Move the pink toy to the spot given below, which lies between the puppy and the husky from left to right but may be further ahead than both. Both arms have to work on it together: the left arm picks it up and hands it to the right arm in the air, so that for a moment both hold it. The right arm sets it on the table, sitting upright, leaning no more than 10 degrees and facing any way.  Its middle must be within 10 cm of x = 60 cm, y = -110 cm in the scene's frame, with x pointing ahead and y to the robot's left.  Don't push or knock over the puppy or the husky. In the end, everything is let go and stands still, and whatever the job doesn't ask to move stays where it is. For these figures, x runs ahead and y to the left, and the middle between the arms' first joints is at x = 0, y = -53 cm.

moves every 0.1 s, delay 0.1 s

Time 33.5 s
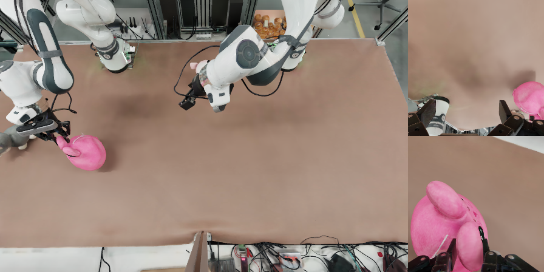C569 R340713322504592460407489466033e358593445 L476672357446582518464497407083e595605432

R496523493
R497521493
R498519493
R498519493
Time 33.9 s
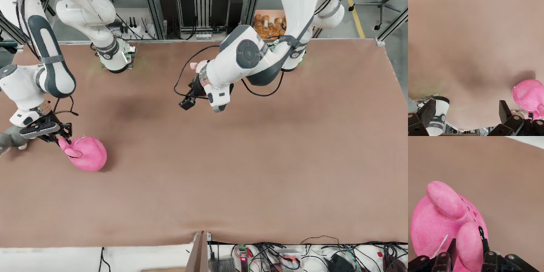C569 R339717322504592460407489466033e358594442 L476672357446582518464497407083e595605432

R497520494
R497518494
R496518494
R496518494
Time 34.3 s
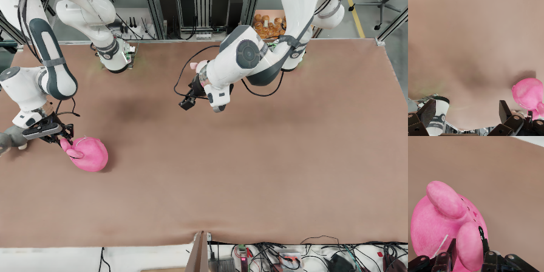C569 R340719322504592460407489466033e358595440 L476672357446582518464497407083e595605432

R496516494
R496514494
R496512494
R496511494
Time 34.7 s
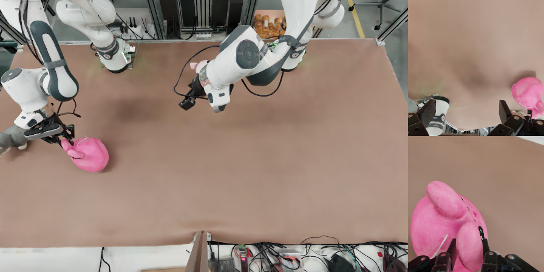C569 R340721322504592460407489466033e358595439 L476672357446582518464497407083e595605432

R497510495
R498508496
R499504497
hold
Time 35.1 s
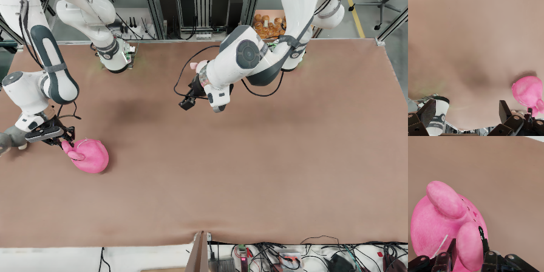C569 R339723321503592461407489466033e358596437 L476672357446582518464497407083e595605432

hold
hold
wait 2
R500501501500500500534
R500501501500500500534
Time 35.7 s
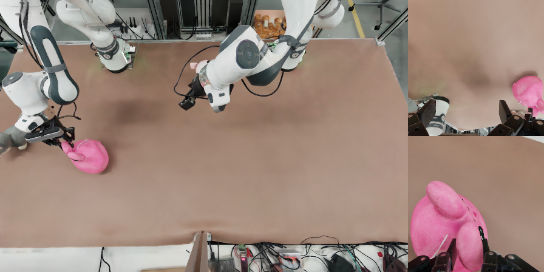C569 R339723320503592461407489466033e358596436 L476672357446582518464497407083e595605432

R500501501500500500534
R500501501500499500527
R500501501500499500515
hold
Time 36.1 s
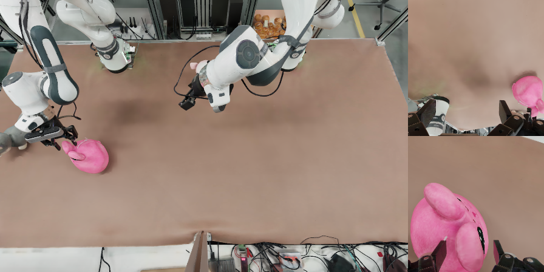C569 R339723320503592461407489466065e358596436 L476672357446582518464497407083e595605432

hold
hold
hold
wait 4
R500495503501500500517
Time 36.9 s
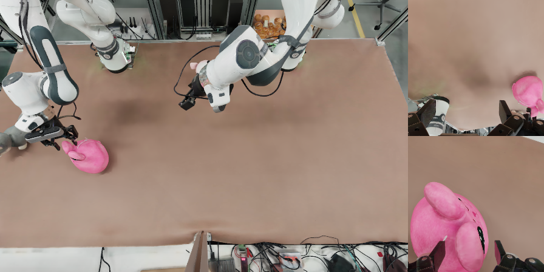C569 R339724321504592461407489465067e358596436 L476672357446582518464497407083e595605432

R500490505500500500517
R500474512500500500517
R499459518501500500505
R499446526
